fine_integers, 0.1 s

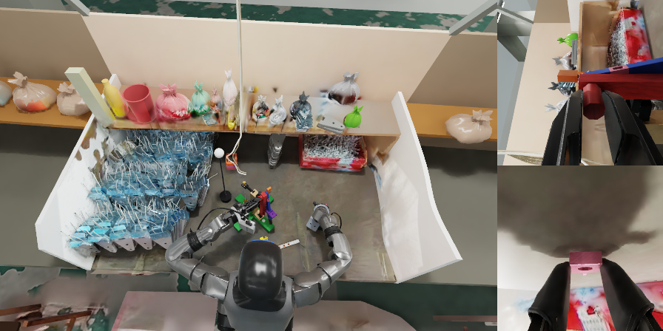R 390 -282 14, 49 -31 -81, 54 84 0, 24. L 293 23 254, 62 -78 2, 2 -1 -100, 16. Camera -134 31 1120, 56 4 -83, 7 -100 1
38978,-28182,1358,7063,24324,-2278,2358,29315,2289,25439,-6186,18132,-18391,1583

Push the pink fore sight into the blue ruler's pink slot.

39111,-28194,1479,7071,24224,-2262,0,29311,2282,25434,-6178,18142,-18395,5
